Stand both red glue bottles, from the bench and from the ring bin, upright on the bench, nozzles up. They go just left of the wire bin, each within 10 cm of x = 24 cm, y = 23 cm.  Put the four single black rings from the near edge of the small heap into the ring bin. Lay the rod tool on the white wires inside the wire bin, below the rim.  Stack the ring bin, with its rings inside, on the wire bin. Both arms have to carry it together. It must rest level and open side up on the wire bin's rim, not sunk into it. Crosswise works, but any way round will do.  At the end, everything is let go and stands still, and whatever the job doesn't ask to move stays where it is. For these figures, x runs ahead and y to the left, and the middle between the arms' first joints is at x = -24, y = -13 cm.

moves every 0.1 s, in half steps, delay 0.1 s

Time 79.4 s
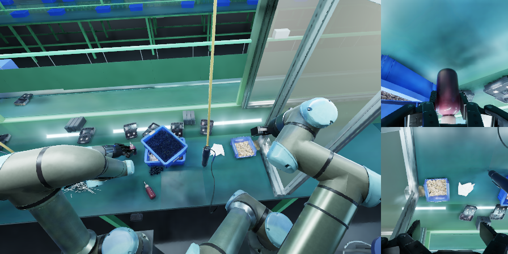C549 R571646363497587550400500494088 L401732404543569559419500559037

L500528500
L500524500
L500512502
L500506502
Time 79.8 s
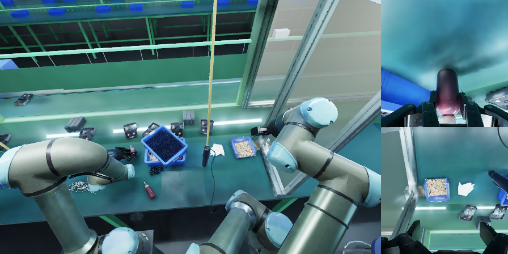C549 R571646363497587550400500494088 L401738404544567560419500559036

hold
hold
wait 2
L500500500502500500514
L500500500502500500514
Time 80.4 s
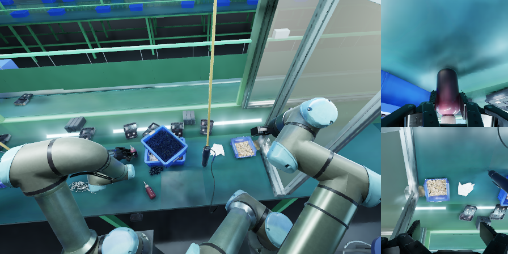C549 R571646363497587550400500494088 L401738404544567560419500559036

L500498498502500500514
L498498496500500500508
L490482485
L479468473
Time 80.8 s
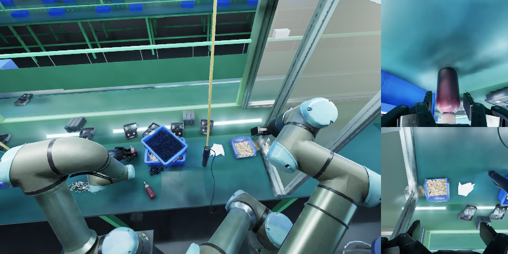C549 R571646363497587550400500494088 L401738404544566560419500559050

L472456464498498500500
L470458462496496500500
L478464465482486500500
L483474470469476502500
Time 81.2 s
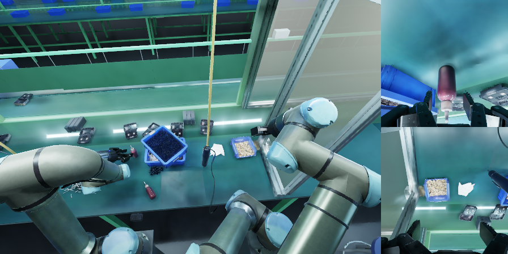C549 R571646363497587550400500494088 L396731397543568559418502557050

L507482461457466503500
L524488449455464503500
L544492433449460502500
L551492426445458502500
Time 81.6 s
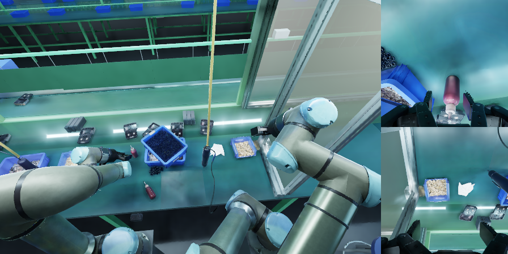C549 R571646363497587550400500494088 L398728389531583547408514537050

L562494417443456501500
L567496413443456501500
L571500412443454503500
L573500414443454503500
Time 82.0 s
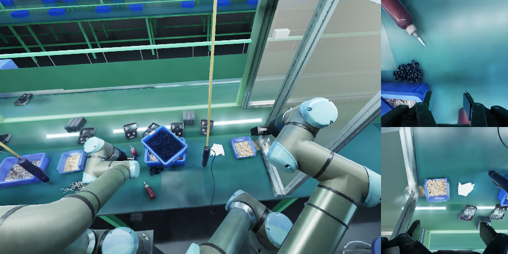C549 R571646363497587550400500494088 L409727373521596520402521503050

L570502418443454501500
L568504422443456501500
L560506433447460502500
L556508440451462502500
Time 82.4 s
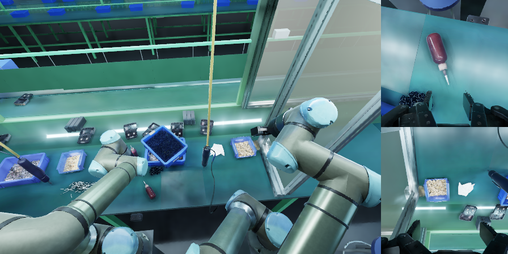C549 R571646363497587550400500494088 L422728358518598489406514467050

L535514462458466501500
L521520476460468501500
L507520493468474500500
L505516495476480501500
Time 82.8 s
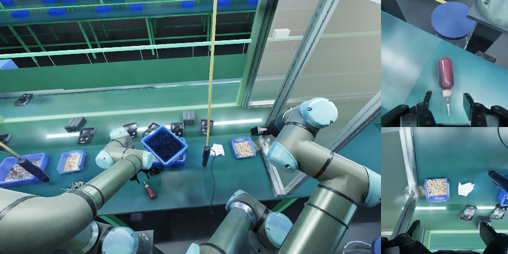C549 R571646363497587550400500494088 L428730350522592467416500446050

L502508498488490501500
L500504500
hold
hold
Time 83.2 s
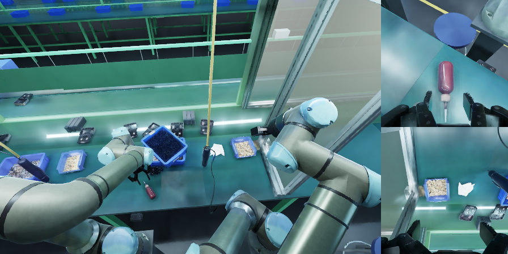C549 R571646363497587550400500494088 L428732350524589461420495441050

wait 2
L505514495
L510528485
L517546472
L522556468
L520556470
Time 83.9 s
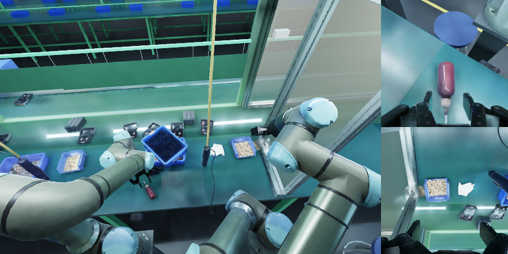C549 R571646363497587550400500494088 L430738347524589461420496441050

L515552474
L510538483
L508532487
L505516493500500500460
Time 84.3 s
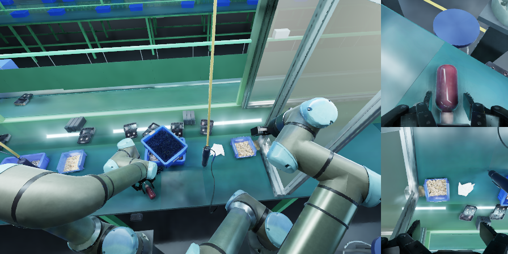C549 R571646363497587550400500494088 L432746343524589461420496441050

L505508495500500500460
L502500498500500500460
L502500498500500500463
L502500498500500500464
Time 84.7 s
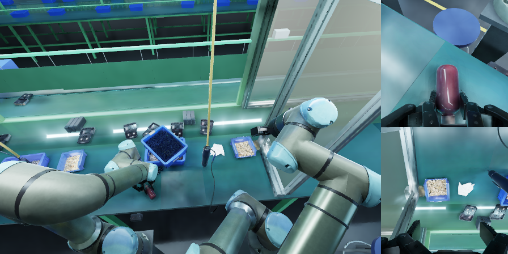C549 R571646363497587550400500494088 L433748342524589461420496441037

L502500498500500500464
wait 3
L500480500508504499490
L498460502514510498490
L490446513529518497490
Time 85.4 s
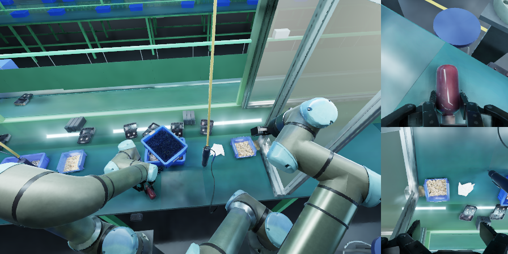C549 R571646363497587550400500494088 L433746342524590463419498442036

L483448522534524498490
L475452537547532498490
L468456547553536496490
L463458556561540495490
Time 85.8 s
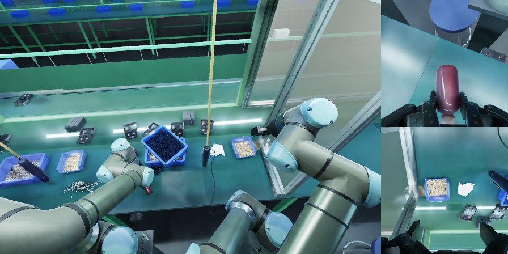C549 R571646363497587550400500494088 L430736347521596482410512457036

L459458558561540495490
L459462559563542495490
L456464561561540495490
L456470563563540495490
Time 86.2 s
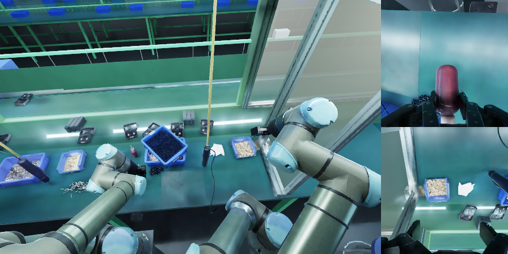C549 R571646363497587550400500494088 L423729358524596515404526489036

L456472563561540495490
L456486563561542495490
L456494563561542495490
L456508561561540495490
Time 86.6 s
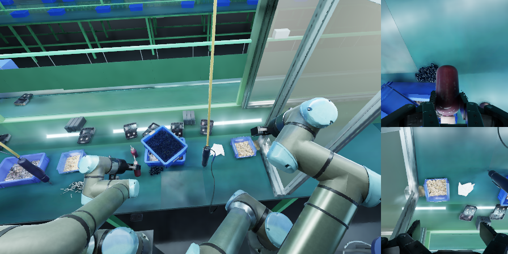C549 R571646363497587550400500494088 L415724370535583544407526526036

L457514559561540495490
L459520556559538495490
L462524552557536495490
L471532541545528495490
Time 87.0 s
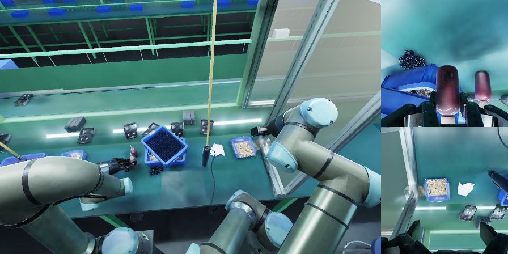C549 R571646363497587550400500494088 L408727380551560561418513556036

L476538531534524498490
L488540517520514500490
L493538507512508499490
L498530502
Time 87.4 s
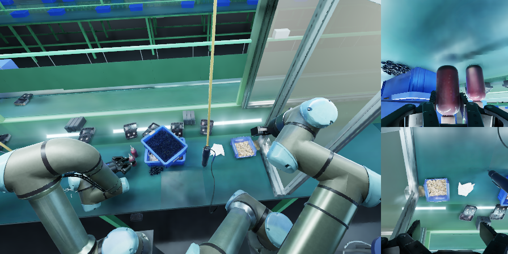C549 R571646363497587550400500494088 L404733386561547564427501568036

L496524502
L498512500
L498506500
hold
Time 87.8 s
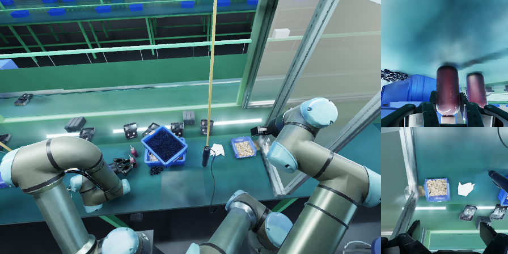C549 R571646363497587550400500494088 L404737386562546564428501569036

hold
hold
L498502500502500500514
L498502500502500500514
L498500500500500500514
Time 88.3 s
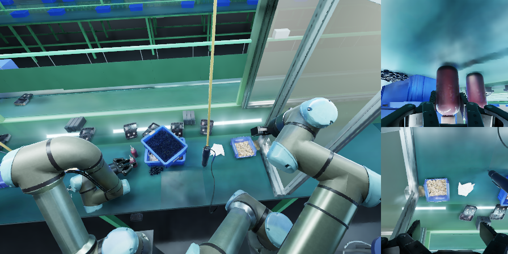C549 R571646363497587550400500494088 L404737386561545565428500569039

L498498500500500500508
L487490488
L477484475
L461468457
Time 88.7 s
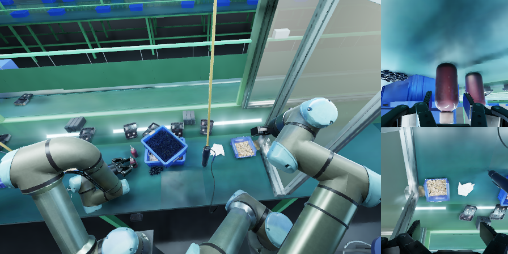C549 R571646363497587550400500494088 L403736384561545565428500569050

L454458450
L453436452500500500537
L461424459500500500537
L472416468500500500536
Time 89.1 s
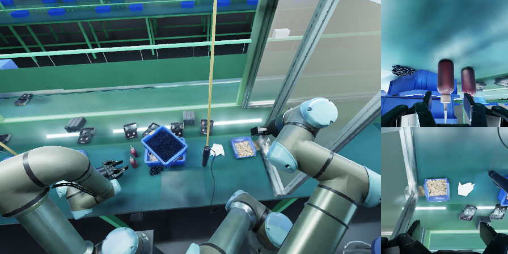C549 R571646363497587550400500494088 L395728376561545565428500569058

L477418475500500500523
L486434482500500500511
L487448488
L495476493
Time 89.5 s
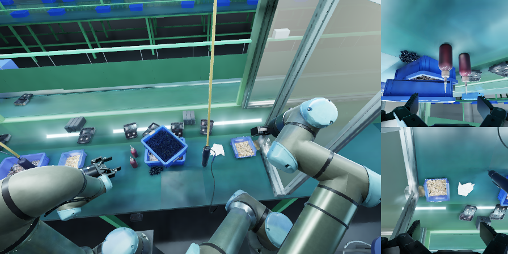C549 R571646363497587550400500494088 L391714372561545565427500569087

L496490498
hold
hold
hold
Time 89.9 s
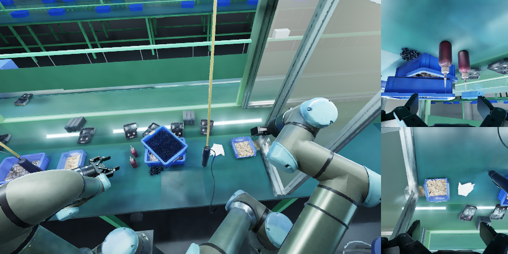C549 R571646363497587550400500494088 L390712371561545565427500569087

hold
hold
hold
hold
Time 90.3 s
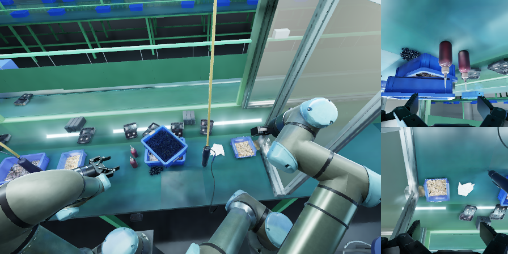C549 R571646363497587550400500494088 L390712371561545565427500569087

hold
hold
hold
hold
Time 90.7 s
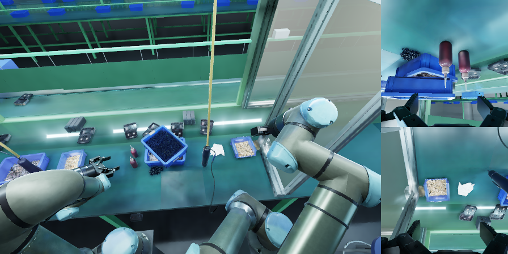C549 R571646363497587550400500494088 L390712371561545565427500569087

hold
hold
hold
hold
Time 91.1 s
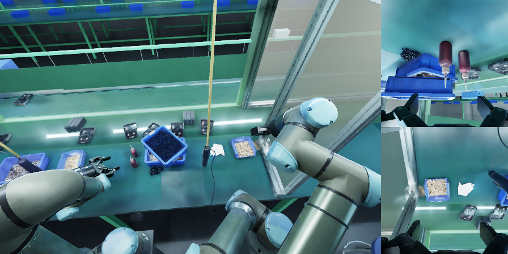C549 R571646363497587550400500494088 L390712371561545565427500569087

done
